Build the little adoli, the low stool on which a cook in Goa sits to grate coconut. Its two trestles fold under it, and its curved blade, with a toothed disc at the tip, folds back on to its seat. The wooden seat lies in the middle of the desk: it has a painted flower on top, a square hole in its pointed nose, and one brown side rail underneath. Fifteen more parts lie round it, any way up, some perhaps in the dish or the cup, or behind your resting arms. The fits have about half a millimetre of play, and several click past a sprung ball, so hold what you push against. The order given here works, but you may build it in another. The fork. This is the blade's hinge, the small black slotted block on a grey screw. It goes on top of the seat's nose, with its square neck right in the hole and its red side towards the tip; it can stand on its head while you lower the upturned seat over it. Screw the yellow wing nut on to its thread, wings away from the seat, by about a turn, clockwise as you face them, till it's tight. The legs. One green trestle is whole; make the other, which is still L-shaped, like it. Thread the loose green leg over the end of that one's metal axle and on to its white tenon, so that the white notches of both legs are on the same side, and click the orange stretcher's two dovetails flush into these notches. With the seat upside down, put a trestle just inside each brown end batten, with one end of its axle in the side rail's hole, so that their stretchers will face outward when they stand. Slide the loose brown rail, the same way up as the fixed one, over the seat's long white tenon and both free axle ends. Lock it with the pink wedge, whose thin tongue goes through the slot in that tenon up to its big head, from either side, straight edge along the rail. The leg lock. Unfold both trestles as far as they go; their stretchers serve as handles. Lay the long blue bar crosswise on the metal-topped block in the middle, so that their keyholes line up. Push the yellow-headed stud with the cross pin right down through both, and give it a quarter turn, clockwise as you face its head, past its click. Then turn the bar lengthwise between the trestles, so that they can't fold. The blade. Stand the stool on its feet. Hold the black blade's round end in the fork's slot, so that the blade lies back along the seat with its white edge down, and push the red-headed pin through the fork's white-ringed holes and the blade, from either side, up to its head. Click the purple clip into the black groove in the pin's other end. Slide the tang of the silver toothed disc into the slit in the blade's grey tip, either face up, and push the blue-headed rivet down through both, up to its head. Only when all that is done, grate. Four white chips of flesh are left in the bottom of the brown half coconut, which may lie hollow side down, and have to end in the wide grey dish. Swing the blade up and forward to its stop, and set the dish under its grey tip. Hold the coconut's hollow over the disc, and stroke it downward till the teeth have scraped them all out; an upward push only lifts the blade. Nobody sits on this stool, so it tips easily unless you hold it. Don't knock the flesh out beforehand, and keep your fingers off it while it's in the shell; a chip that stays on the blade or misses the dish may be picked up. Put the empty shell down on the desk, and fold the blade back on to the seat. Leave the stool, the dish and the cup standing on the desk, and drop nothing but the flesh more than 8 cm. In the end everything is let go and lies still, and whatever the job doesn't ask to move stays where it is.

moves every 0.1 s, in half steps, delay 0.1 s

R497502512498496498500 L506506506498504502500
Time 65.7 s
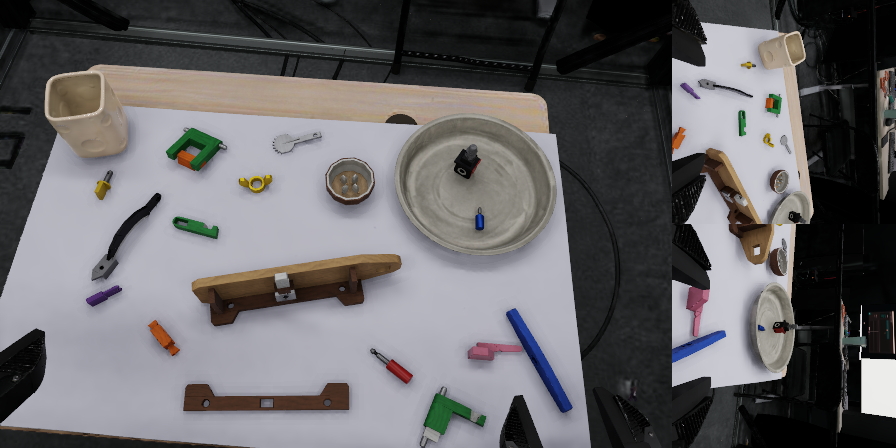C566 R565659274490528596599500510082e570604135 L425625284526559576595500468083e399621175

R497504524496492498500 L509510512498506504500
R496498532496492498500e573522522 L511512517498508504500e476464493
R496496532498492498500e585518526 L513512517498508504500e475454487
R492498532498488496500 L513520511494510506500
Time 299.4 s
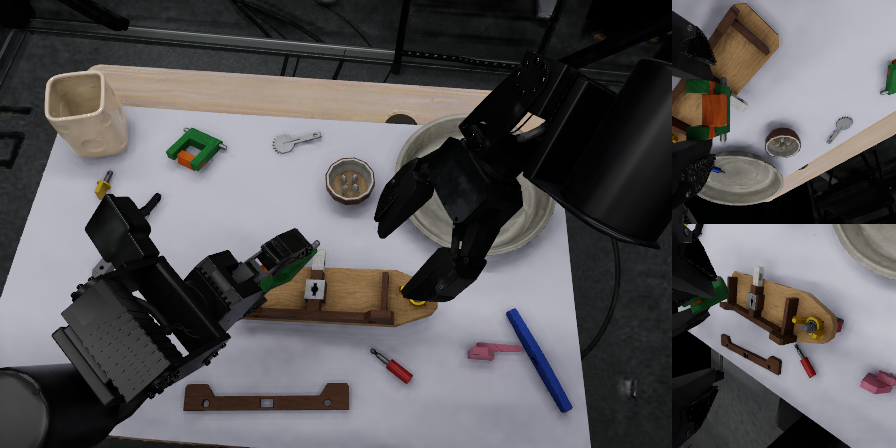C566 R516642299451581469529482406070e609583264 L487654304540578549561438548055e384609238

R480522499508478492500 L491496512484484497490e521532511
R492516502504486494500 L496498508488488497490
R490514501504486494500 L496498508488488497490
R486518501508482492500 L494500506484486499490
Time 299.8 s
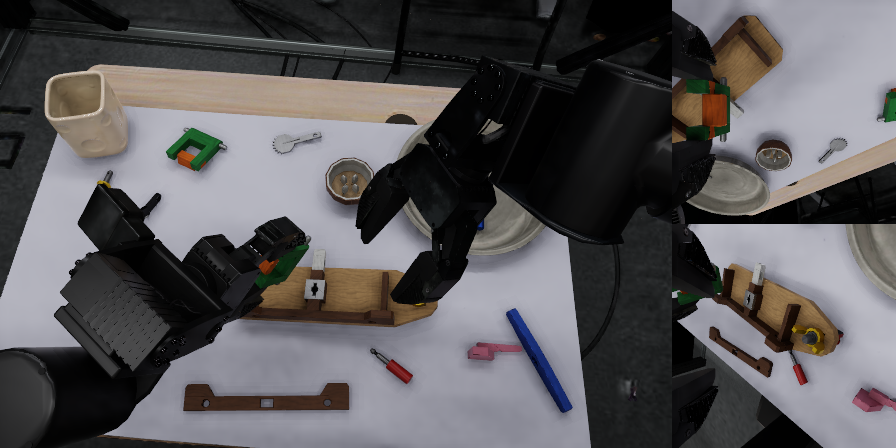C566 R513645299458585467540484410070e604582268 L485654305536583543555444561055e387613240

R480522499508478492500 L492498508482486499490
R488516499504486494500 L498496508490490498490
R488514501504486494500e475480515 L496496510490488498490
R486518503506482492500e469476518 L494500506484486499490e511494527
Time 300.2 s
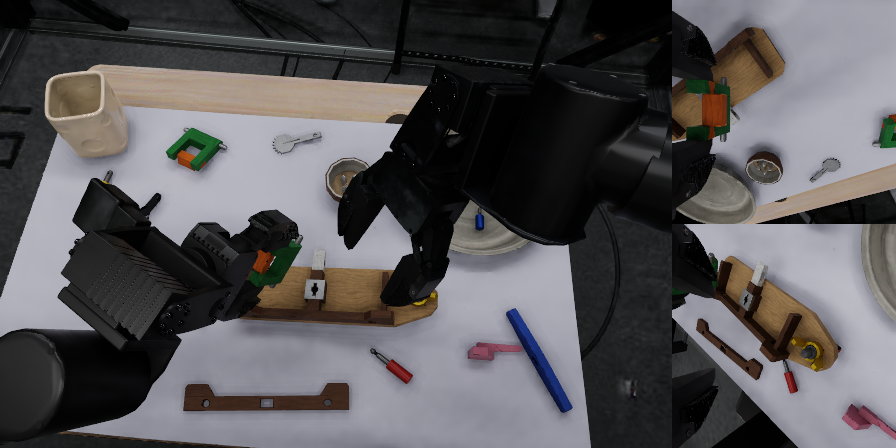C566 R509649299467588466550487415070e599581271 L483654305533587537549451572055e390615243

R484522501508478492500 L492500510482486499490e510488533
R492516502506486494500 L496500508488492499490
R490514501504486494460 L496500508488490497490
R486518503506482492460 L494504504484486499490
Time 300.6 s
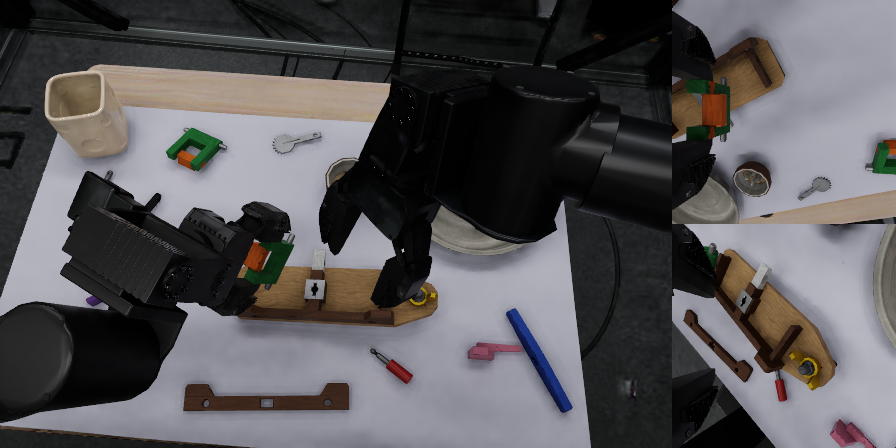C566 R506652299476591467561488422065e592578275 L481656306530591528541461582055e392614249

R480522501508478492460e457480516 L492502508482484499490e508480532
R488514501504486494460e471476511 L498500508488490497490e501470528
R492514504506486494473 L492498510490490499490
R488520503508482492484 L490504505484486501490
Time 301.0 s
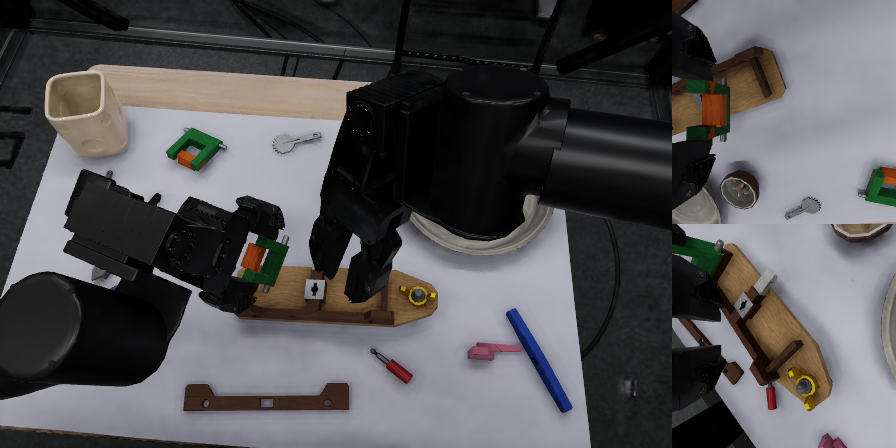C566 R503656300484594469570489430013e585576278 L479656306528594521533470589055e394612253

R482522499506478492495 L492506506482484499490
R488512501504486494500 L496502506488490499490e503478520
R492516502504490494500e474484507 L494502506486490499490e501472522
R490522501506488494500e468484506 L488502507482486501490
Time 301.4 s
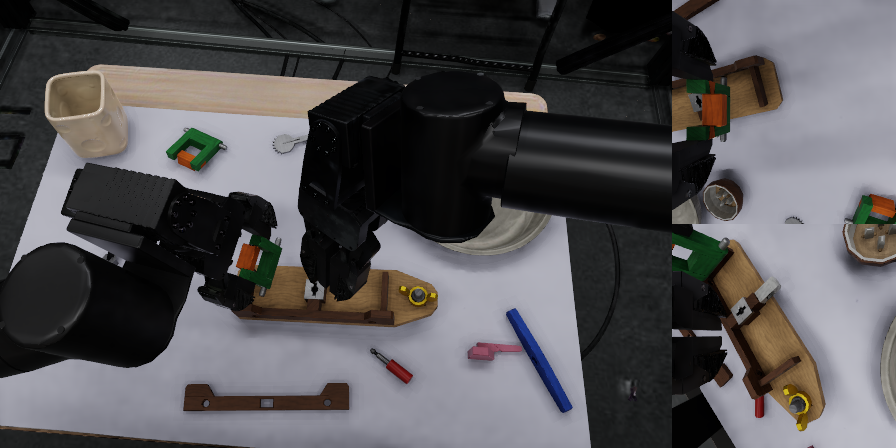C566 R500659299491595471577488437006e579576279 L478658306527595513526480595055e395610256

R490524501506486494500 L490506509482484499490
R496526504502492496500 L496506508484486499490
R498526502 L494506506486488499490
R502526500 L496506506488490497490
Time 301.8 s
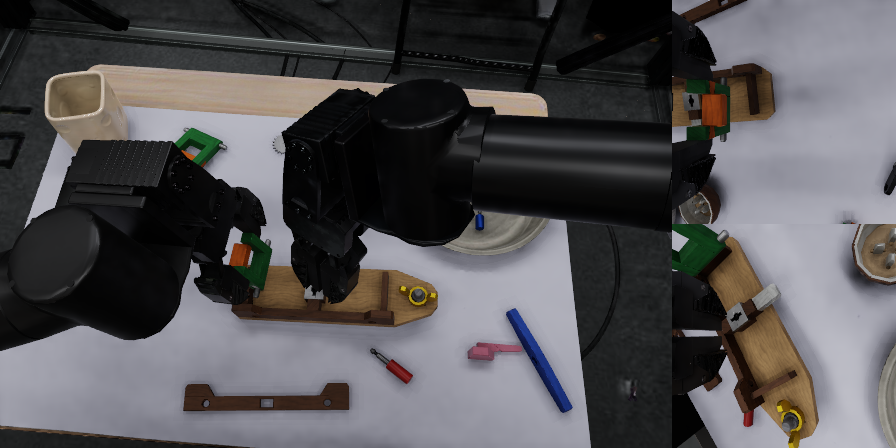C566 R498663300496596473581488443006e574575280 L475659307526597504516492598055e397609259

R500522498 L496506504488490497490
R500512498 L498510504492492500490e504494508
R500506500 L502512504e502494506
L500512502
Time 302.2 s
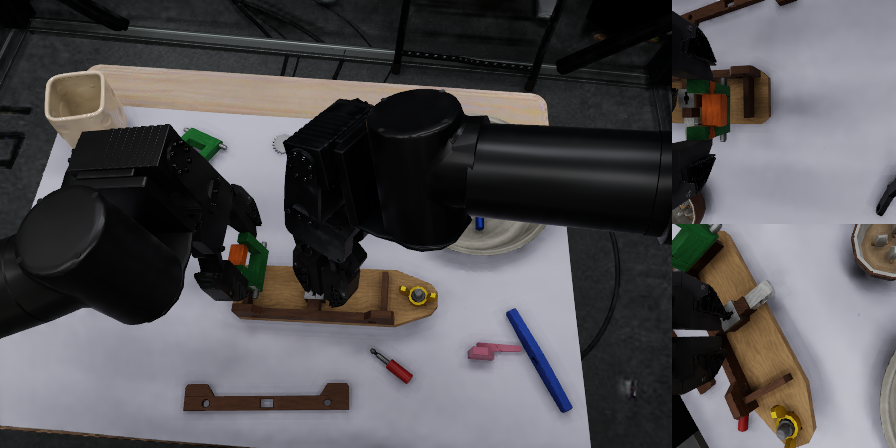C566 R498666300496596473581487443006e574576280 L475661308527596499510499600055e398609260

Re496490500 L500512502498498500490
Re496488500 L500512500
L500510500
L502510500
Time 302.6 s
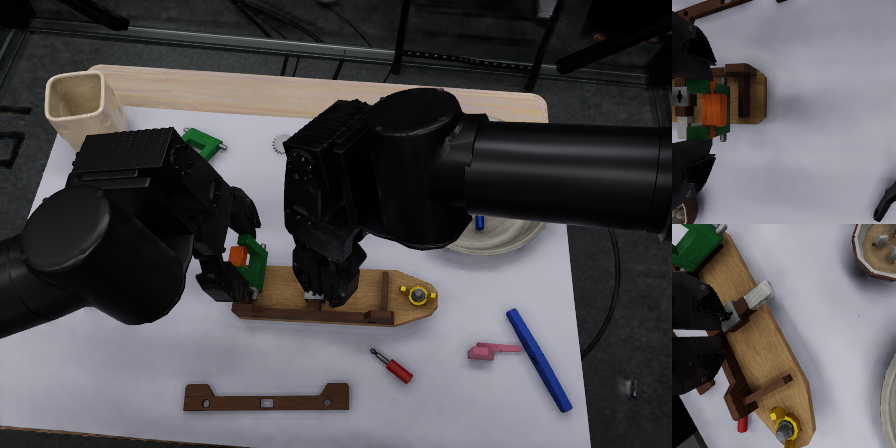C566 R498667300496596473581487443006e573575280 L474664308526596498508500600055e398609260

L502508502
L502508502
L504508500
L504506500
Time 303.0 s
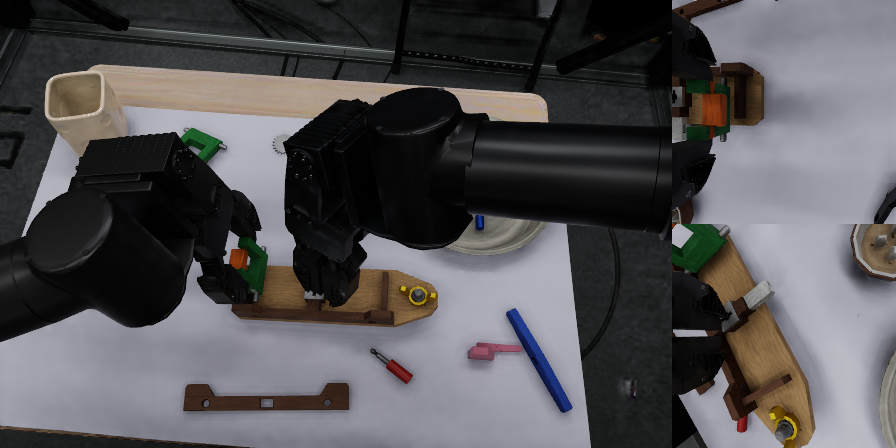C566 R498667300496596473581487443006e573575280 L474665308526597498508500600055e398610259

L504506502
L504508502
L504508502
L504508502
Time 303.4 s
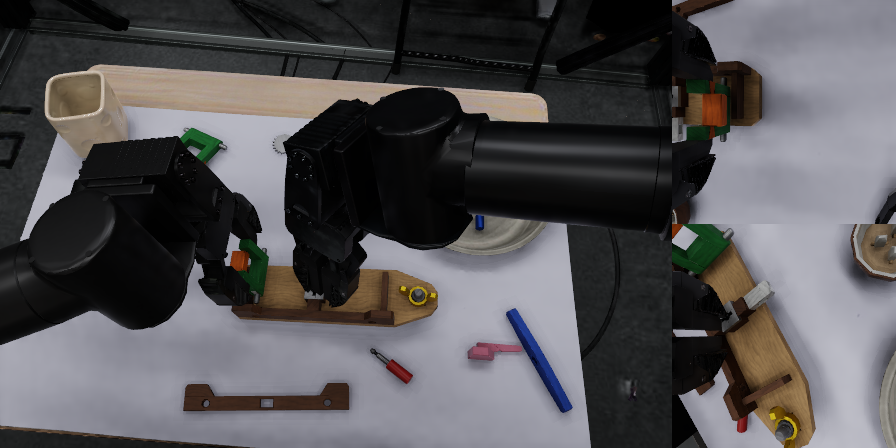C566 R498667300496596473581487443006e573575280 L474667308526596498508500600055e398611259

L502506502
L502506500
L502504502
hold
